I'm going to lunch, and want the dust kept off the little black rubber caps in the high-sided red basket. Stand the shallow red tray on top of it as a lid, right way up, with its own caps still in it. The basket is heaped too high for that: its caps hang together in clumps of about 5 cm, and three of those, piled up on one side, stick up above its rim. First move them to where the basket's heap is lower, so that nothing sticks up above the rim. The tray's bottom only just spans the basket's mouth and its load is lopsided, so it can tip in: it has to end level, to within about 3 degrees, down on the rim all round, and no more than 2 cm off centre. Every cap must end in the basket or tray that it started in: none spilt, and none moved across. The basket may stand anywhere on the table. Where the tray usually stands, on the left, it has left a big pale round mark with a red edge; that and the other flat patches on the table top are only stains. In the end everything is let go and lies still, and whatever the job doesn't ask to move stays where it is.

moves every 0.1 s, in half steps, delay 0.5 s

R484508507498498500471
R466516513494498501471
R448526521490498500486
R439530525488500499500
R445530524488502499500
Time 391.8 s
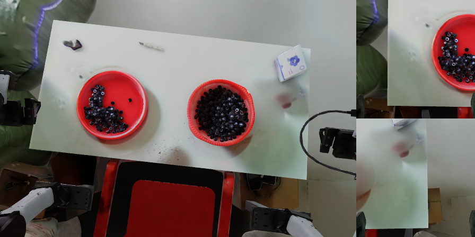C579 R612690278505588546600499490098 L395689297503588547600500493098

R447530525488504499500
R445530526488504499500
R440530527488504499500
R438528529490504498500
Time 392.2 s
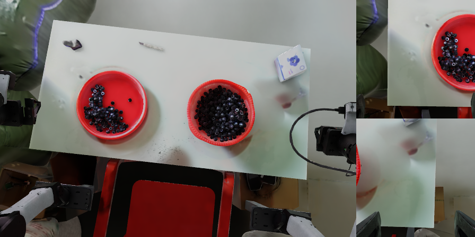C579 R603694281502591542600500497069 L395689297503588547600500493098

R435524530490504498500
R437520533492504498500
R436516536494504499500
R434514536494504499500
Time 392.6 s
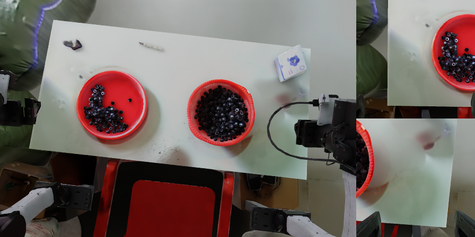C579 R591700285500594533600500501069 L395689297503588547600500493098

R432512536494502501500
R434518536494502501500
R434522536494500501500
R433524532493500503500
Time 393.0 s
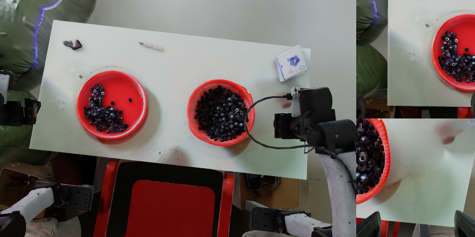C579 R580707289500597524600499504069 L395689297503588547600500493098

R435530532500500502500
R442530530505502503500
R448528529511504505500
R461528520508506502500
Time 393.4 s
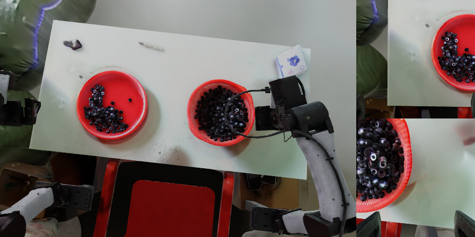C579 R568713293500599516600499506069 L395689297503588547600500493098

R478524507502506499500
R484526507
R488524509505504497500
R488526509505504497500
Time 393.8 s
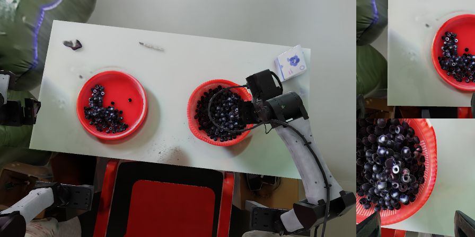C579 R558719298498599517600500508069 L395689297503588547600500493098

R490524508
R492520508
R492520508503502497500
R492520508
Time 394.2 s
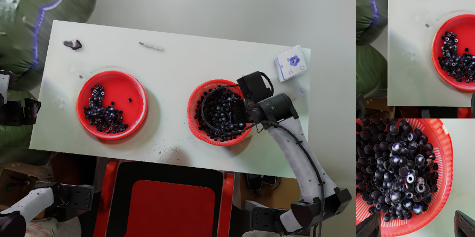C579 R554723299497598518600501507069 L395689297503588547600500493098

R492520508505502497500
R494516507
R499510504
R501502504
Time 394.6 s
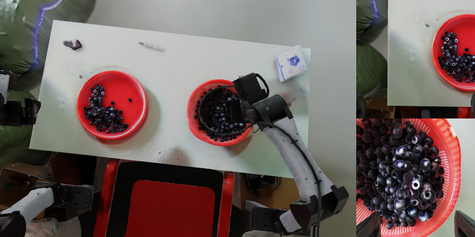C579 R553726299497598519600501507069 L395689297503588547600500493098

R501500506
R499500506
R499500506
hold
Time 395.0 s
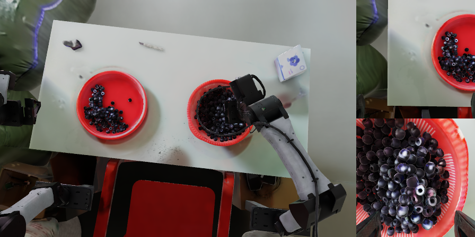C579 R552728300498598520600501507069 L395689297503588547600500493098

hold
hold
hold
hold
